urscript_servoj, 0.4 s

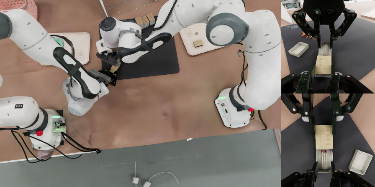R joints 38 48 30 -91 -31 130 -67, 320 91 31, 1 0 -100, 55 84 0, 32. L joints 0 43 -56 -160 152 101 -148, 251 136 21, 72 -48 -50, -55 -84 0, 37. Camera -163 3 1040, 25 -2 -97, -11 -99 -1
servoj([0.6560, 0.8375, 0.5263, -1.5866, -0.5326, 2.2744, -1.1664]) # right
rq_move(162) # right
servoj([-0.0052, 0.7422, -0.9826, -2.7999, 2.6586, 1.7585, -2.5873]) # left
rq_move(147) # left

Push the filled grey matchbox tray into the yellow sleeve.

servoj([0.6409, 0.8389, 0.5385, -1.5918, -0.5123, 2.2878, -1.1749]) # right
rq_move(163) # right
rq_move(149) # left
